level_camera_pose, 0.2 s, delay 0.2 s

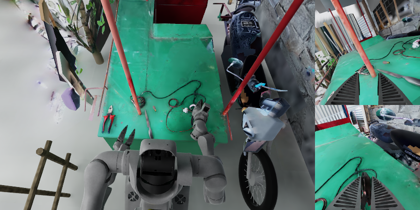R 319 1183 659, 24 51 82, 90 19 -38, 23. L -175 1184 464, 29 15 95, 86 39 -33, 46. Camera 1291, 0 88 48, 100 -1 0
R580796415524551582590519462023 L456796366529515595586539467046

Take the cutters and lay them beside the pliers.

R569792409526547585582536455000 L469794364537509593578552464048
